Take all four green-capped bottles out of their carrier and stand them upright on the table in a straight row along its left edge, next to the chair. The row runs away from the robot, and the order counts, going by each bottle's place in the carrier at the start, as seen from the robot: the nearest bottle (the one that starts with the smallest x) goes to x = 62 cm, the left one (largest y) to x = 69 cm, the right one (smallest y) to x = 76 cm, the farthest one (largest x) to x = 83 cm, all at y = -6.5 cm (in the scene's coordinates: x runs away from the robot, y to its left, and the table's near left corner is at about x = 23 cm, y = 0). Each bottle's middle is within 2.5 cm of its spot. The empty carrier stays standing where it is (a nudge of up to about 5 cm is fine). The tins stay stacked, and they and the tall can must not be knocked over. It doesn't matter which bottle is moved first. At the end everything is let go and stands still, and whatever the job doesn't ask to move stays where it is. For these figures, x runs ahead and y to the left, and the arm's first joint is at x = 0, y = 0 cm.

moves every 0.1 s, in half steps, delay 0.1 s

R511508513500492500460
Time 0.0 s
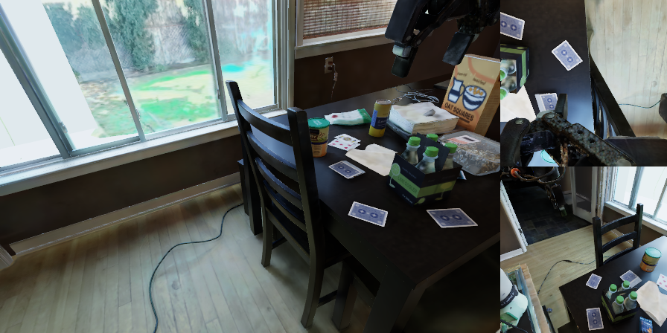C533 R559525338498599517406504466087e624466224

R520518528500482502460
R536530547500470502460
R548540564500462502470
R550548572500458502479
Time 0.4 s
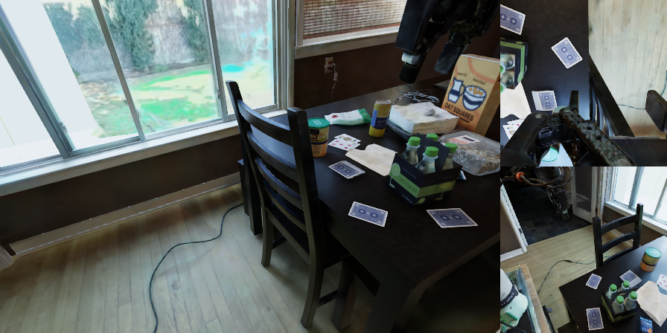C533 R562527341495598517409503459062e624466225

R549550576500456502488
R547552576502454502500
R545550577502454500500
R545550577502452500500
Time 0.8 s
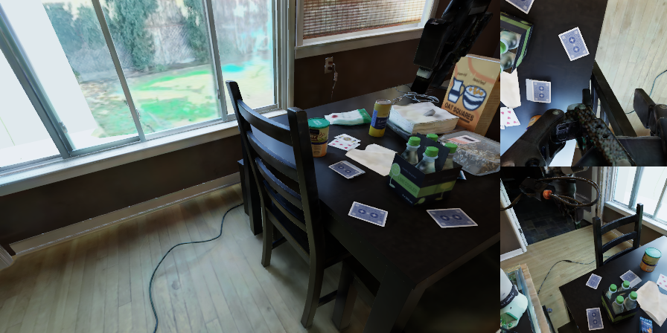C533 R570534351490598516419501441045e626463230

R545548577502452500500
R547546580500452500500
R547544582500454500500
R549540586500454498500
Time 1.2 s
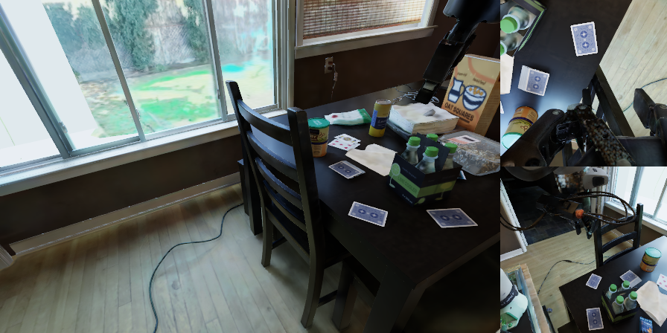C533 R578541360485598514434500425045e627459239

R550538590500454498500
R550538590502454498500
R552540590502456498500
R552544590502456500500
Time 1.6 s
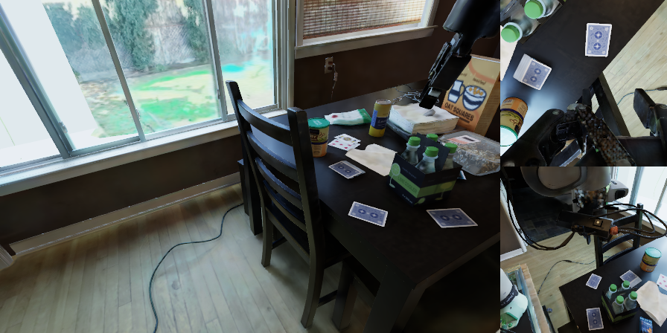C533 R585547369480598510452499412045e628455250

R550544588500456502500
R548546588500456502500
R546548589500458502500
R546550589502458500500
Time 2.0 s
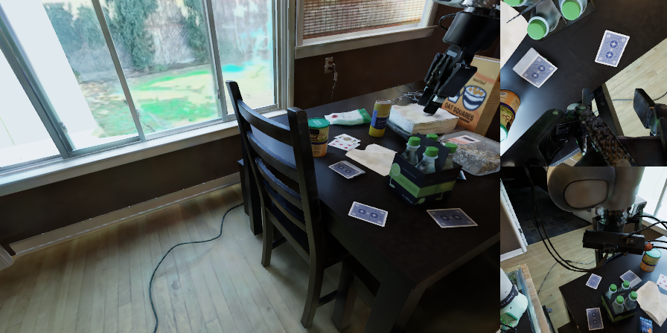C533 R593554379476597506472499404045e626452263

R548552588502456498500
R549556584502456498500
R549556582502458496500
R538542565501468494500
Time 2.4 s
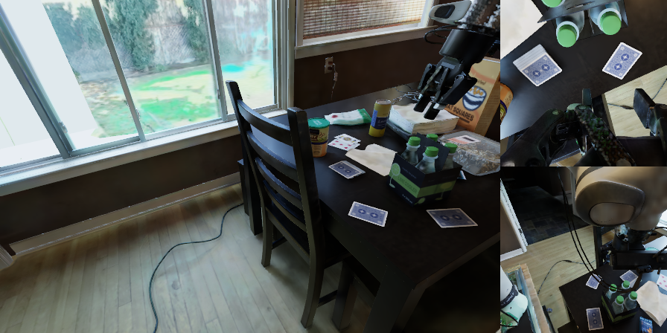C533 R599561388473596501492499400045e620450277

R533540555500470494500
R526536546500472496500
R523534538498474498500
R525530532498476498500
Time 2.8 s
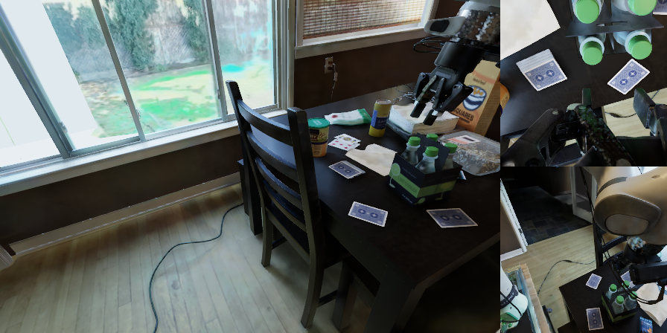C533 R603568394473596499506500400045e610450288

R518526527498482496500
R514522521498486496500
R511518515498488498500
R511516513500490500500
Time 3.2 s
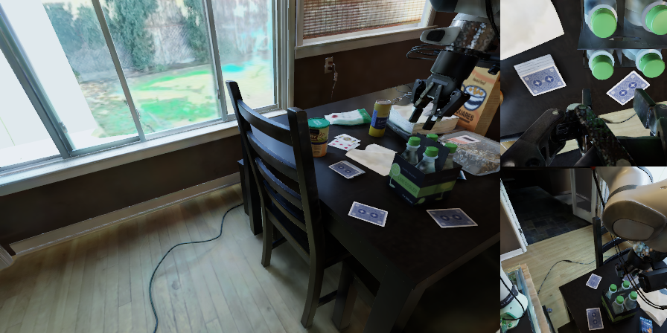C533 R605572396475597496514500401046e602451295

R511516511500490502500
R511516511500492502500
R511510511500494502500
R507506511
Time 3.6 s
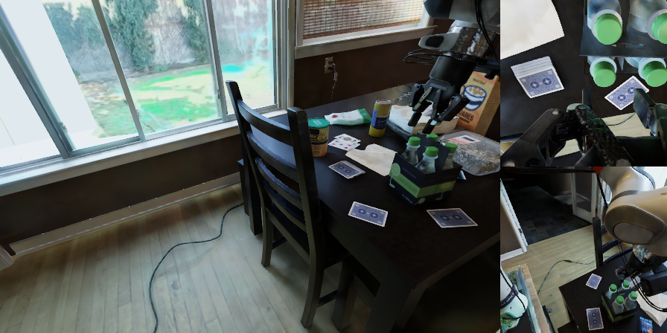C533 R605575397475597496517500402046e599452297

R505500512
R503498510
R503498510
R503498510
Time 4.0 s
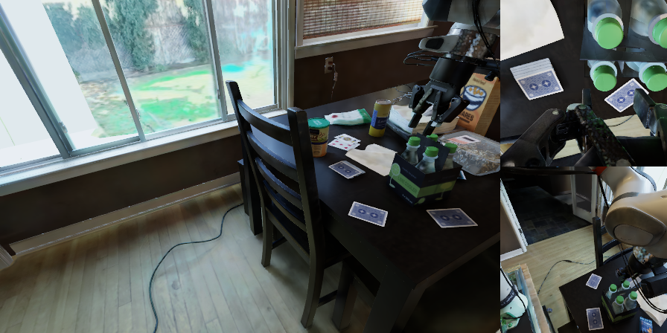C533 R606576397475597496518500402046e598453298

R503498510
R503498510
R503498510
R503498508
R502498506
hold
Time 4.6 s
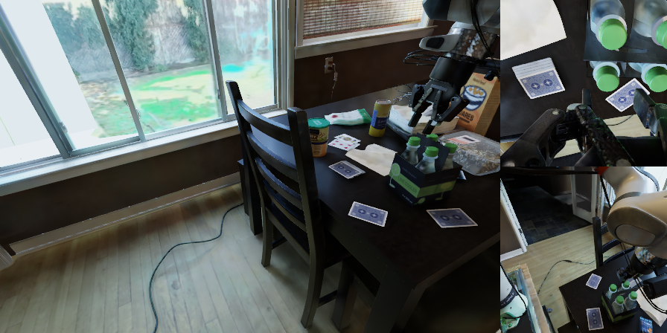C533 R606575398474597496519501402046e598453299

hold
hold
hold
hold
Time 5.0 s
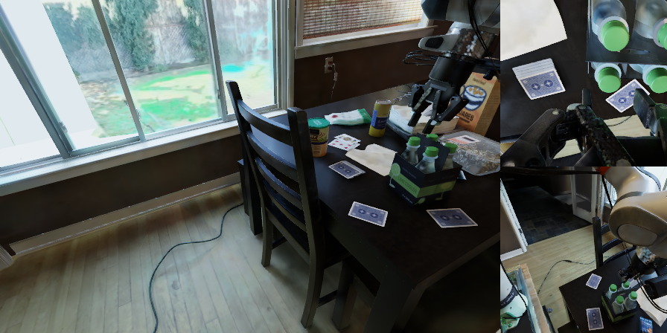C533 R606575398475597495519500402046e597454300

R498518500
R498538504502500502500
R500552502
R506560501
R508554501
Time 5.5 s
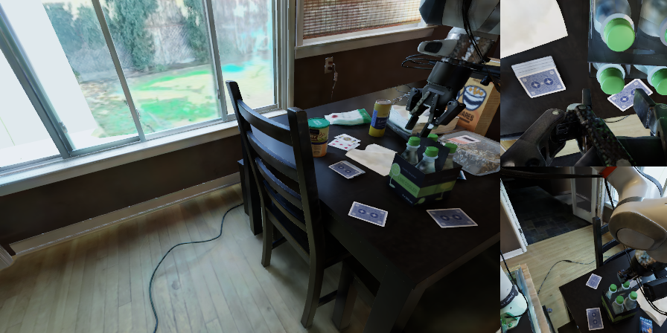C533 R605579398472596495519501402046e595455302

R508544503503502494500
R508528503506502496460
R506516503506502496460
R506508503506502498460
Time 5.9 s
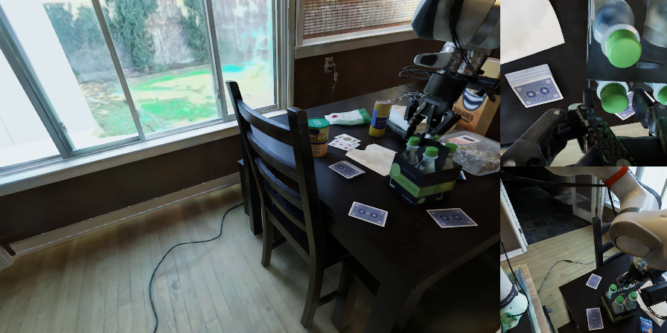C533 R606585398473596494519499402039e592457306

R504504502506502498466
R504504502506502498475
R504504502506502498475
R504504502506502498475
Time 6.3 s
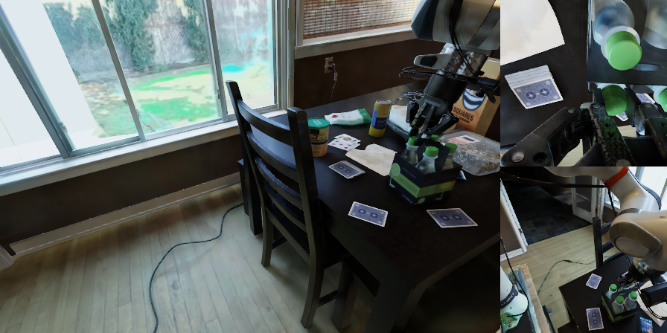C533 R606585398473596494519499402025e592457306

R504504502506502498490
R504504502506502498490
R504504502506502498490
R504504504
R504482500504502496490
R504462496501500494490
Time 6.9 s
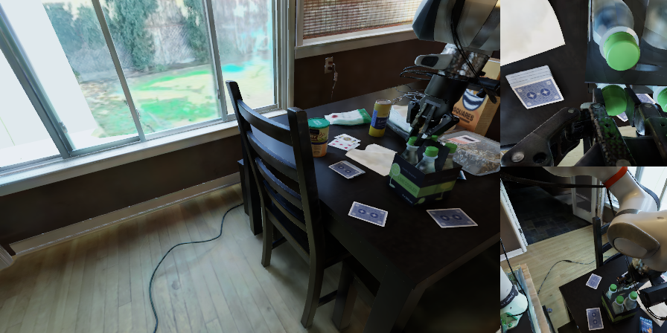C533 R606585398473596495519501402025e593456305

R501424492498500494490
R493386489494502499490
R491352491494504500490
R493330493494504502490
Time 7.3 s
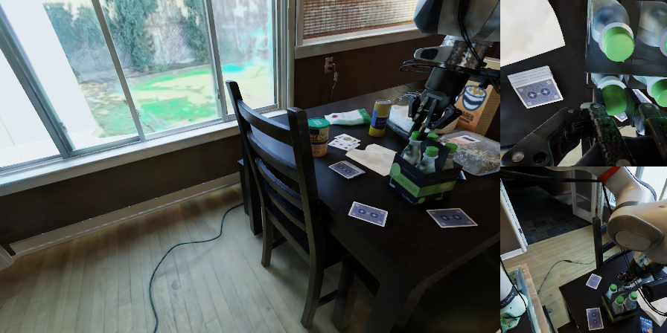C533 R607579398477597495520499402025e596454301

R495328490496504504490
R497336488
R497374488498502504490
R497412490500502504490
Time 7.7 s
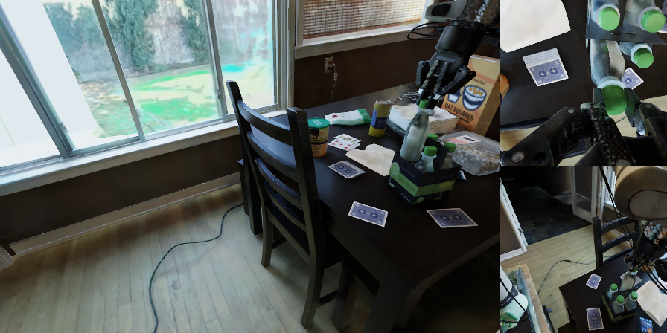C533 R606558399476597496519500402025e606451291

R497450488
R497474484494502499490
R499486482492502497490
R499488482492502497490
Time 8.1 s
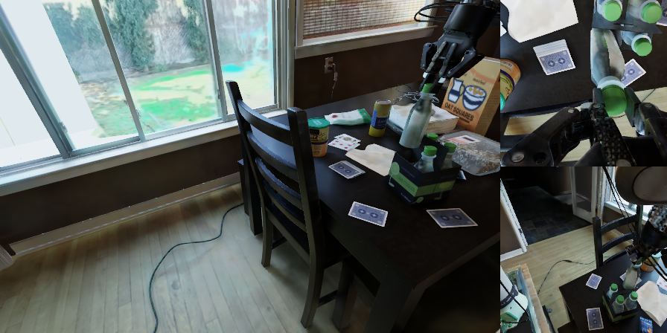C533 R606550400473596499519504402025e611450287

R499488482492502497490
R500488482492502497490
R500488482492502497490
R500488482492502497490
R500488482492502497490
R499486486494500499490
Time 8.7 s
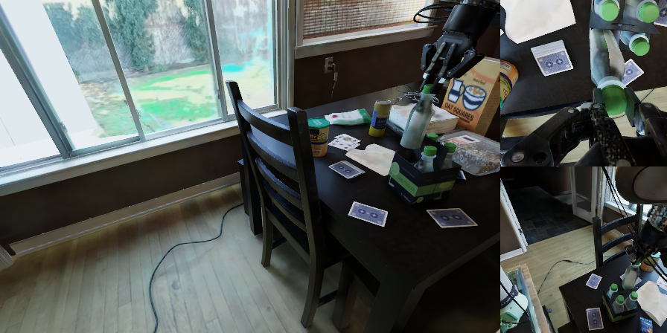C533 R606551399474597497519502402025e611450287

R499486492
R502488498
R504492500
R504496500
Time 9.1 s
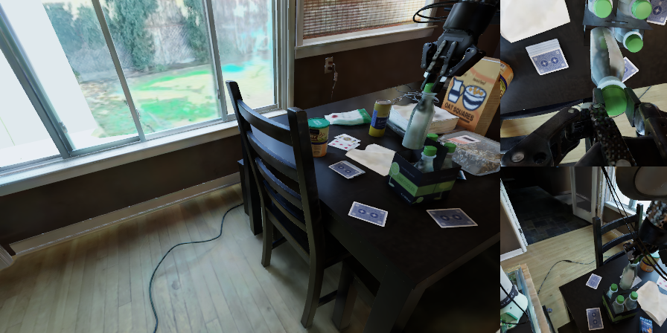C533 R606550398475597496519500402025e611450286

R504496500
R504496500
R504496500
R504496502
R502496502
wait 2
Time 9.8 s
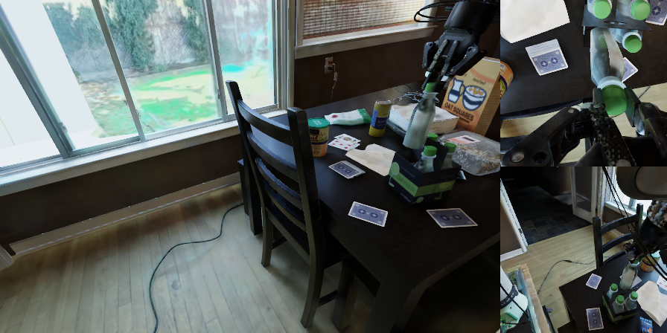C533 R606549398475597495519500402025e611450286

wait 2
R481500510
R461500517
R436502527500508500490
R417504539500514500490
